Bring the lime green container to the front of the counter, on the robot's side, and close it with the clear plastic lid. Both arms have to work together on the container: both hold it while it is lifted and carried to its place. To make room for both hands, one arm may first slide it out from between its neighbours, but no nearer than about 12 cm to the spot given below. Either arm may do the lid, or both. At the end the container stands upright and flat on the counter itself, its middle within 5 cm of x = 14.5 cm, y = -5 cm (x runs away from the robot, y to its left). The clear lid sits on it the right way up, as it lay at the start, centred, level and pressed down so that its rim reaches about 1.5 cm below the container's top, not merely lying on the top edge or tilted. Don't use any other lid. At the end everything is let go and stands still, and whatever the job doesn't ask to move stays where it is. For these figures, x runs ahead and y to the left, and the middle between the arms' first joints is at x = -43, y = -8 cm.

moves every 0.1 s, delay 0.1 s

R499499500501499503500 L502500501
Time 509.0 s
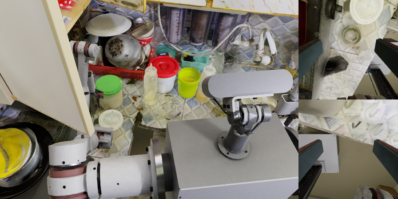C548 R637732417501600501599499510078e653729381 L432716431500600498600500510079e435710388

R496500498501497506500 L502500503502500500500
R494498496504495511500 L504499505
R492497496506494516500 L506499506503500500500
R489493499507492517500e499506487 L509499507504500500500
R485488501509489517500e500504491 L511498509505500501500
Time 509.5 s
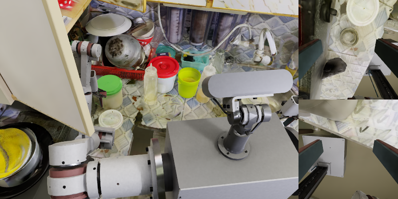C548 R634730417481598510597517518078e651730378 L435716433500600501600500508079e437710388

R483481509510488511500 L514498511505501501500
R480477516511487505500 L516498512505501500500
R476471525513485498500 L519498513507501500500
R473467530513485493500e501477540 L522498514507501501500
R468471531512487492493e500477537 L523498515506502501491
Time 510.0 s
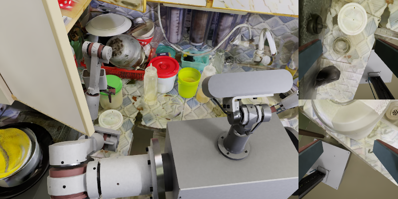C548 R624717426467591524588520544078e649727385 L445715439499599511600500505079e442710388

R465477530510488492493 L524498516507502500491
R458488527506490495488 L524499515506501500487
R453496525504491496492 L524499514505502500492
R449504522502492497489 L525499513505502500489
R447509521500494499493 L525500513505501500493
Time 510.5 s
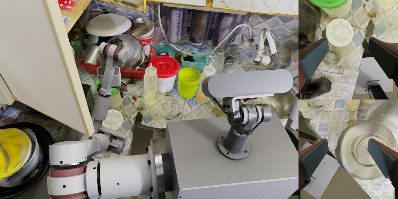C548 R603708442471590533580503560064e642718399 L459714447499598522600501500062e449711389

R447511520499493499490 L525500513504501500489
R448511519499492498493 L525501512503501500493
R452512519499488496490 L526501512503501499489
R456512519499483495494 L526501512503501499493e502496503
R462511520498479493491 L525501512502501500489e498495505
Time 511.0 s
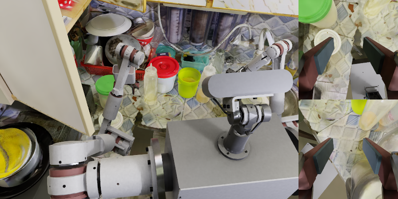C548 R577712455469591529569500573048e630715403 L474714453500596528600500498046e455710389

R467511520498475492493 L524501512502501500493
R469511520498473491490 L525501512502501499492
R471511519498472490493 L525501512502501499500
R474510522498474491500 L522500510502501500500e496494506
R477510525498476492500 L519501509502501500500e491493507
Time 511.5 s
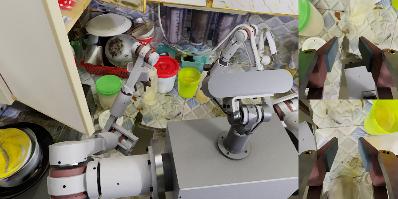C548 R560717467474596512526495596035e624702414 L488715459502595531600500494034e459708391

R482509529498482494500e476471514 L514501509
R486508533498488495500e475471511 L513500508502500499500
R489507529499493498500 L511500506e493495505
R495505527499497499500 L508501505e488493506
R498505519 L504500505501500500500
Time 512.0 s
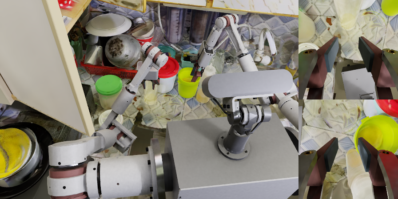C548 R552720485480598506501494600034e614687421 L497715463502594533600500493034e457705394

R494504508 L503500503
R496503502 L501500502
R496503498 L499500502e492498502
R499503498 L498500501e492498502
R499503497 L497500501
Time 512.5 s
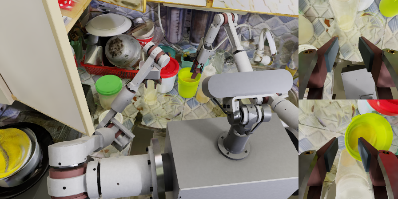C548 R551720489480598505501495600034e605684420 L499715464503594534600500492034e456703395

R499504498 L498500501
R499504498 L498500501
R499503497 L499500501
R500503497
R499503498
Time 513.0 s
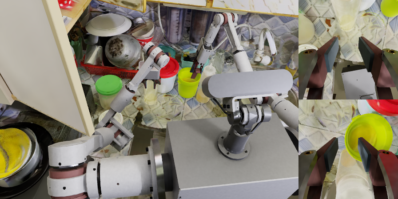C548 R551720489479598505501495600034e605684420 L498715464502594534600500493034e455703395

R499504498
R499504497
R500503498
R500503498
R499504497
R499510497
R499515496
R499524494499498499500
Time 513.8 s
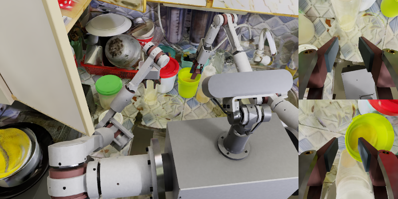C548 R551722489479598504501496600034e605685419 L498715464502594534600500493034e455703395

R498531494
R499532495
R499530495
R500522496
R500515496
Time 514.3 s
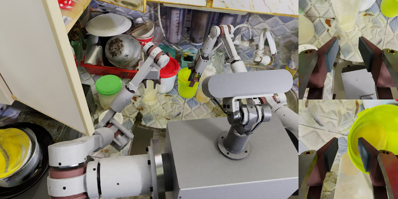C548 R550735488479598504500496600034e605692416 L498715464502594534600500493034e455703395

R500509497499498499467
R499504498500498499467
R499503497500499499480
R500504496499500499495
R500504497499500499495
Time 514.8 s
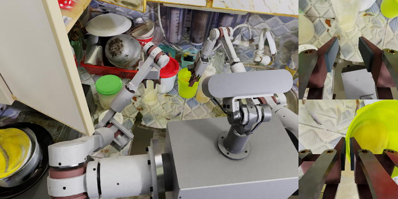C548 R551737488480598505499495600006e605693415 L498715464502594534600500493034e455703395

R499504497499499499495
R499503497
R499503497
R500504497
R500504498
R499504498
R499503497
R500503497
R499504497
R499504497
R500504497
R500503497
R499503498
R499504497
R500504495499497500495 L506501505
R501503494500494500495 L511503509
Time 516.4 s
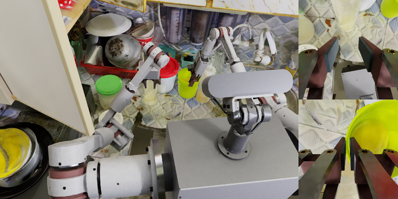C548 R551737488480598504498495600006e606693415 L499715464502594534600500493034e455702396

R502503491500489499495 L522505516
R503504488499485499495 L533506523500501499500e507482512
R505504487499482499495 L539507526e508477515
R505504487499480499495 L539508529500500499500
R505504488499479500495 L538508529
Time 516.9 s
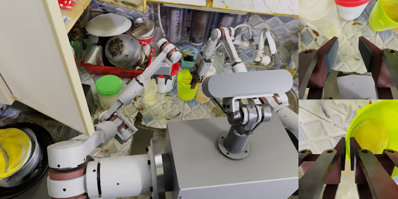C548 R553737484480598500473495596006e608694416 L514719476504594534600498492034e460695400

R505503488499479500495 L537508527e517471513
R505503490499482499495 L529506524e509469514
R504504491500484499495 L520505523
R502504493500488499495e496501498 L513504516
R501503495499492499495e494500498 L508502509
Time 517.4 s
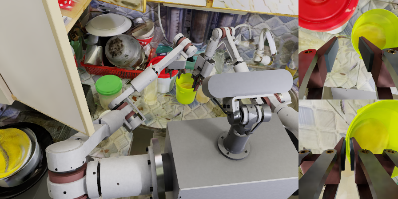C548 R555737479482598494443495582006e610693417 L530723489505594534600497493034e469682406

R499503495499496500495 L504500505e494489506
R500503497 Le491492505
R500503497 L498499501
R499504497
R499504497
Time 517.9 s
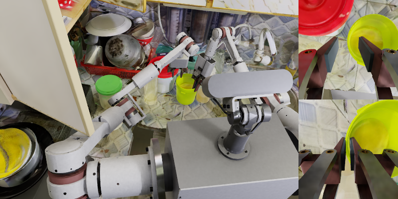C548 R556737479482598493440495579006e609693416 L532723491505594534600497492034e469678407

R500503497
R500503497
R500504497
R499503497
R499503497
R500502498
R500502498
R500503498
R500502499
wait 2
L500504501500500499500
L500509502
L500517502500500499491
L500522502500500499491e494505499
L499524501499500500494e494504500
L498522501
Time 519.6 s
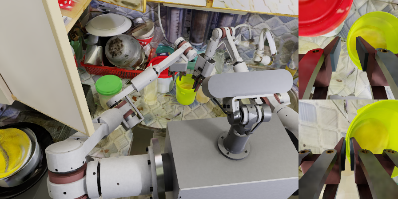C548 R556737479482598493439495579006e609693416 L533730492507594534600496492025e467681407

L500515500
L500510500
L500504500500500500476
L500501500500500500476
L500500500500500500488
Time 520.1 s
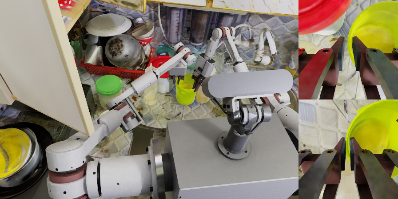C548 R556737479482598493439495579006e609693416 L533736492507594533600496492013e467683406

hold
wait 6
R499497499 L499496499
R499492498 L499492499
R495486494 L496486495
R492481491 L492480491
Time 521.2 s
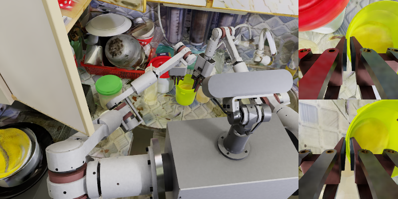C548 R555736478482598492438495578006e608693416 L532735490507594532600496492005e466683406

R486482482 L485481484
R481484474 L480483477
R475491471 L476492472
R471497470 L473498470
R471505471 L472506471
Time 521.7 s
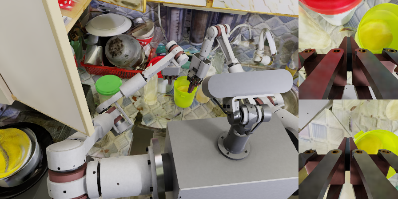C548 R545728465482598491439496579000e603694413 L522726480506594534600495494000e456688405

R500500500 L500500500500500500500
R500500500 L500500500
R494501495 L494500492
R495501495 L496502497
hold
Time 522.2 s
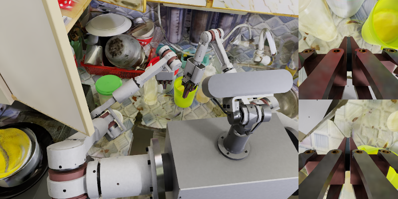C548 R540729460483598491438496578000e599697410 L516727475506594533600495496000e450693403

hold
R503498505500501500518 L505499503500502500519
R507496509500501500518 L508497507500502500519
R514491516500501500524 L515495514500502500524
R520489523500501501512 L522493520500502500511
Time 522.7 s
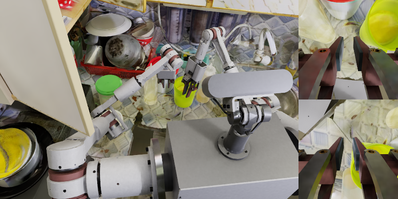C548 R542727463483598492439496579018e600695412 L519727477507594533600495493019e452691404

R522490526501501501509 L524493522501502500508
R523493526 L524494522
R517496519 L518496516
R511497512 L512497510
R505499506 L505499504
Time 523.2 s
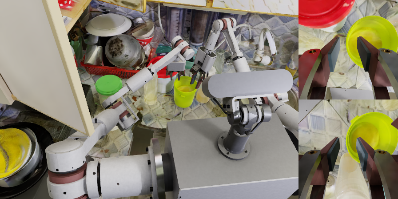C548 R553724474482598492440495580029e606690418 L530724487508594534600495491029e463682407

R502500502
hold
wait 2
R499504499 L500504499
R499509498 L499509498
R499517496499500500495 L498516498499500500495
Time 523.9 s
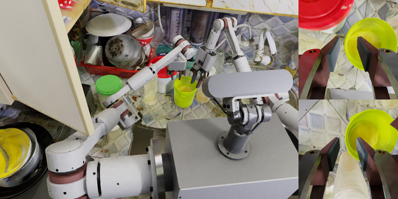C548 R554725475482598492440495580029e607690418 L531725488508594534599495491029e464681407

R499523496500500500495 L498522498499500500495
R500524497 L498522498
R500522497 L498521498
R500515498 L499515499
R500510500 L500509499
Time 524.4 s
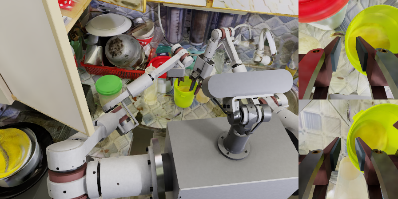C548 R553735473481598492440495580025e608696414 L531735487508594533599494491025e462686405

R500505500499500500476 L500504500500500501476
R500501500499500500476 L500501500500500501476
R500500500500500500488 L500500500500500500488
hold
hold
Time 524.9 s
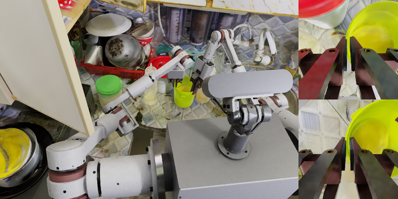C548 R553737474481598492441495581006e608696414 L530737487508594533600494493005e462687405

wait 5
R500495500 L500496499
R499490499 L499491499
R494484494 L495483494
R490478490 L491478490
R482481482 L482481482
R476486474 L475485475
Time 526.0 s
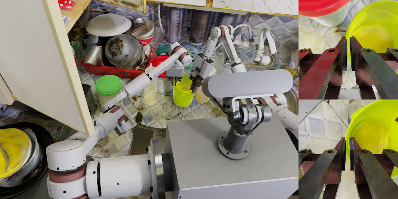C548 R550730470481598491440495580006e605695414 L527730483507594533600495492005e459687405

R471497472 L470497473
R467505473 L468506473
R472513477 L472514479
R478518483 L478519485e484527482
R488519490 L486519491e494524483
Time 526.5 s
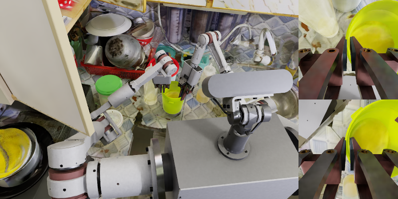C548 R535731457481598492440495580006e597698408 L513731470508594533599495491005e445697400

R495517495 L495519495
R498511497 L498512498
R500506499 L499506499
R500503500e506500503
Re505499504 Le503505497
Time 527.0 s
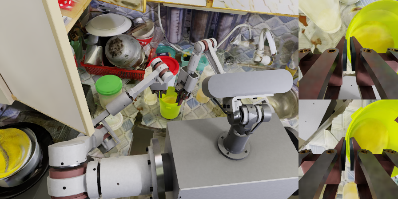C548 R532737455481598492441495580006e596702404 L510737468508594533599495491005e444703395

Le503505497
hold
hold
hold
R500500500500500500517 L500500500500500500514
R500500500500500500517 L500500500500500500513
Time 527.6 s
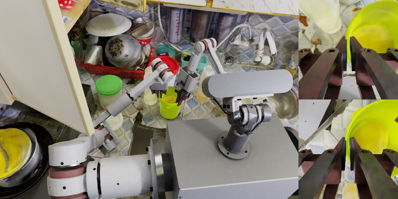C548 R532737455481598492440495580007e597702405 L510737468508594533599495490006e445704395

R500500500500502500513 L500500500500498499510
hold
hold
hold
hold
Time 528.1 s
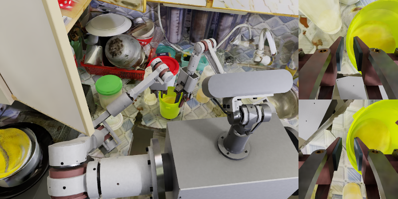C548 R533738455481598492440495580021e597702405 L510737468508594533599496489016e445704395

R501496500500500500506 L500499499500499499510
R501492500500500500506 L500497499500499500510
R500482499500502500509 L499490498500499500506
R499473497499503501506 L498483497
R492474495498509505512 L491479494499500500500
